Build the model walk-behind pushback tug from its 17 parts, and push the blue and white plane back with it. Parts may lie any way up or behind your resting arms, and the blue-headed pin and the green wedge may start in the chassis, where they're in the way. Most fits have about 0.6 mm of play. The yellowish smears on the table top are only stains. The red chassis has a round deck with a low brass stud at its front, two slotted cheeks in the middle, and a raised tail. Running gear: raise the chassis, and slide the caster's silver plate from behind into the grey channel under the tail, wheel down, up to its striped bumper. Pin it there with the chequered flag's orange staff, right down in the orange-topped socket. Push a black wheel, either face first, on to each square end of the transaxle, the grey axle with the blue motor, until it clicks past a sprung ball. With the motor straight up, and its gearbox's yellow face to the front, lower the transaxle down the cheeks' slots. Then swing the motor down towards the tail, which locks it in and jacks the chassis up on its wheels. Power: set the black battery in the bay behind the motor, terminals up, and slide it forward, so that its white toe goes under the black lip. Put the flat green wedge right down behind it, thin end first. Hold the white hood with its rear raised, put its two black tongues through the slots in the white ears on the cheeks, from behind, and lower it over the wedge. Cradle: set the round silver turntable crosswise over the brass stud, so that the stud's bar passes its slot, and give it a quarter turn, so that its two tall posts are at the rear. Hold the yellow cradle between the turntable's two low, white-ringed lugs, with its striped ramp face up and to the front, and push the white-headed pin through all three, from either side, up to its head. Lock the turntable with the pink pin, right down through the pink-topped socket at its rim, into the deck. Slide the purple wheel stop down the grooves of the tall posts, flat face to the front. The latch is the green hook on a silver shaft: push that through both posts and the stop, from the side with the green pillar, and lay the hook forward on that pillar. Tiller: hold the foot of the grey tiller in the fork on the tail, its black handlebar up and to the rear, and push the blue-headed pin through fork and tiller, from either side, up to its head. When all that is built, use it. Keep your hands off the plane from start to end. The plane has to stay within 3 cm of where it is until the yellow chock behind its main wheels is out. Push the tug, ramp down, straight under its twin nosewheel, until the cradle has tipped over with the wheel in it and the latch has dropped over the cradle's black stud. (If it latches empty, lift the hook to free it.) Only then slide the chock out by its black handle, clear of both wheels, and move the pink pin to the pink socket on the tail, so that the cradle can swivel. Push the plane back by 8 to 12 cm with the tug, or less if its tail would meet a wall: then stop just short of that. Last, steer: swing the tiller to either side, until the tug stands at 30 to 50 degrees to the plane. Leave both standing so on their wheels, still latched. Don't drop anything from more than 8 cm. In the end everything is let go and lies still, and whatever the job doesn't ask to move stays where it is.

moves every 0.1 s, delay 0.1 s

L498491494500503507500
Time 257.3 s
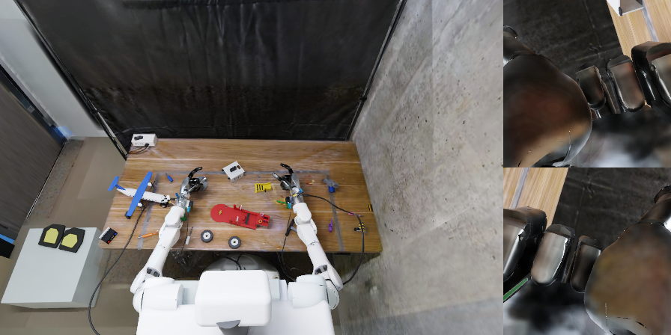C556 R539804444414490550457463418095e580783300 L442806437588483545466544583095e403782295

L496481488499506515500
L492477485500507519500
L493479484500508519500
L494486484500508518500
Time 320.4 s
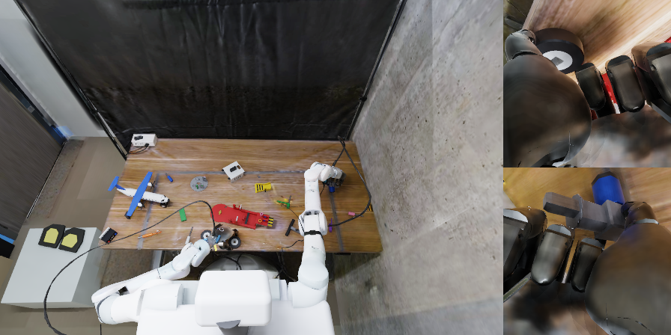C556 R620830443508598484409501458027e565750348 L482841357525597494524500597060e379766278

L500500500500500500460
L500500501500500500460
hold
hold
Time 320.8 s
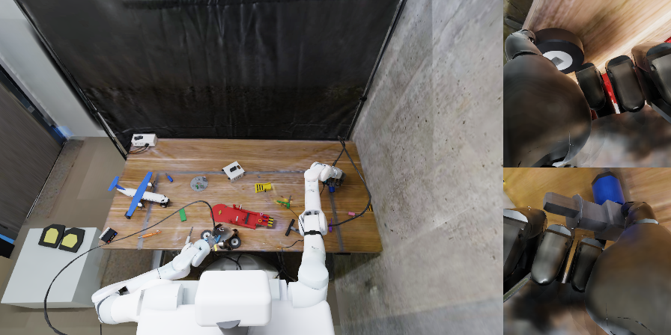C556 R620830443508598484409501458027e565750347 L482841358525597494524500597060e379766278

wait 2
R500485499 L500485499
R499470499 L501469500
R490469497504495503490 L507461504498504495490
R478478492506491507490 L514462507495507490490
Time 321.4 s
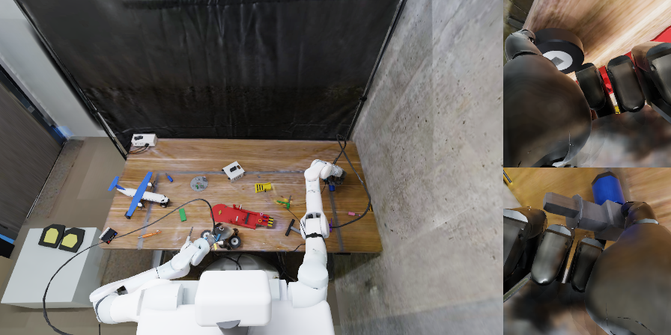C556 R617823443506599484410498457027e568754344 L483834356526596491525503597060e377764279

R486494489504493505490 L506475511498505494490
R485502486503493506490 L509480514499503492490
R475500486505491509490 L517481510495504487490
R481498489505493507490 L513485510497502490490
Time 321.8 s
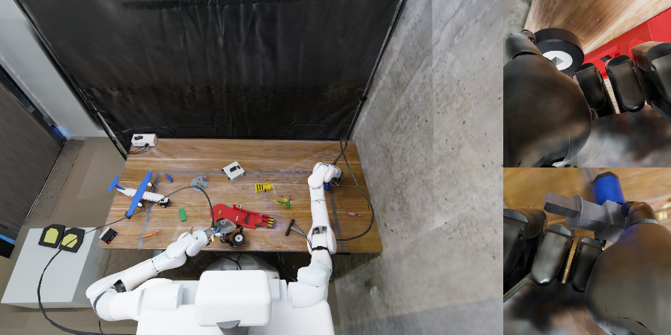C556 R608819440496599490416492447027e576765332 L489824358538590481533505594060e376761283

R481501487504493507490 L511482516498500490490
R474500486505491509490 L517477514496500485490
R481499490505493507490 L512482514498500489490
R482500488504493507490 L508482517498498490490
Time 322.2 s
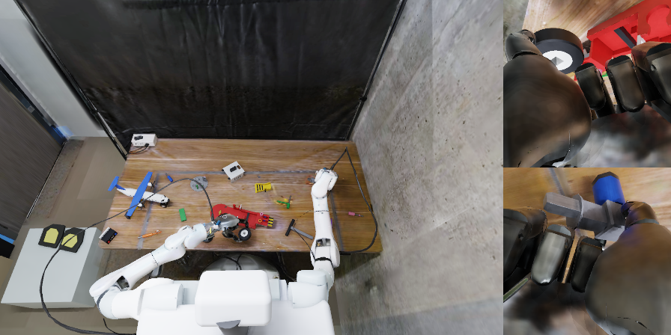C556 R598819435485599495424486437027e579772322 L495817362553581476535504594060e378763286

R475498487506491510490 L512476518496497486490
R481498490505493507490 L509481516498497489490
R482501488504494507490 L507482519498496489490
R474499488505491509490 L508477523497495486490
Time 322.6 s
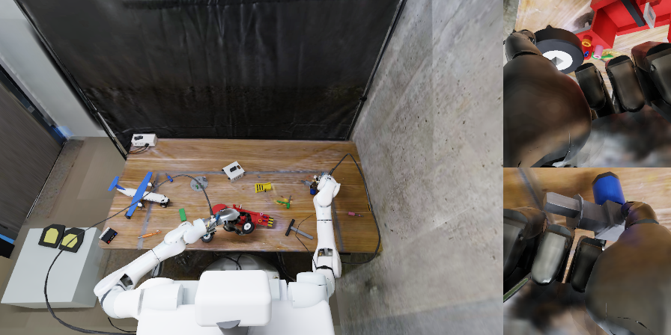C556 R589818431474597499433481428027e581777313 L499810367566570475533503595060e380766287

R479498490505493507490 L505482520498496489490
R481499489505493508490 L503483522498495490490
R474498488506491510490e502508478 L504480526497493487490
R481499490504494507490 L502483522499494489490
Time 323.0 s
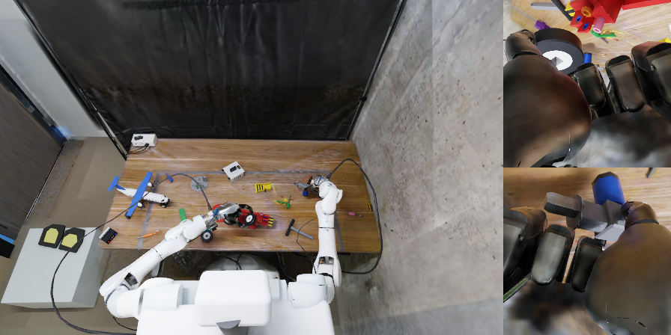C556 R579817427462592502446479419027e581781306 L501802375579557477527502596060e383770288

R481501488504494507490 L499486524498493490490
R474497488506491510490 L499484529497492487490
R480499490504493508490 L499488524498493490490
R481500490504493507490 L496491526498492491490
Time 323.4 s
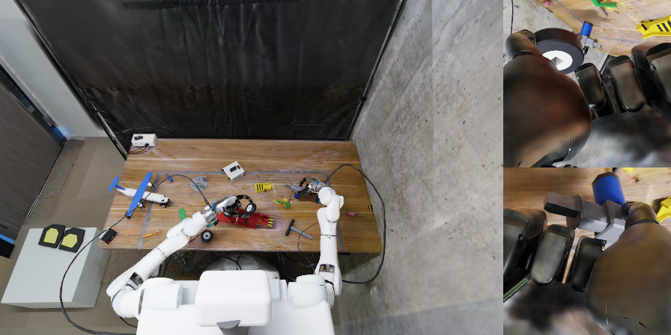C556 R569817423451587502458478412027e581783299 L501796385589543484517501598060e388774289

R474497489506491510490 L494491532497490488490
R480500490504494508490 L495494525498492491490
R481502490504494508490 L495503523498491492490
R473499489506491510490 L493508528497488490490
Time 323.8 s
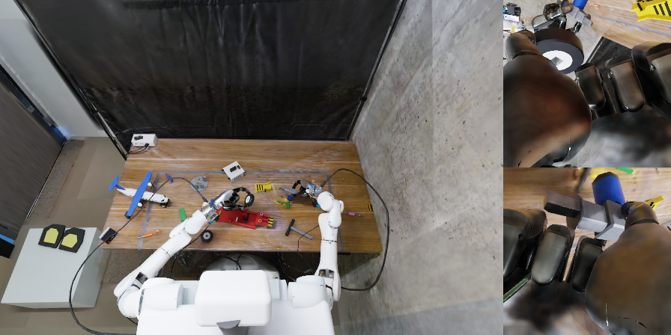C556 R559816419441581501470480407027e579785295 L499794395595530493506502600060e393778289

R479500491504493507490 L494510521497491493490
R481502490503494508490 L503517511497494496490
R473498490505491510490 L511522508498494496490
R479500492504493508490 L511520504498496497490
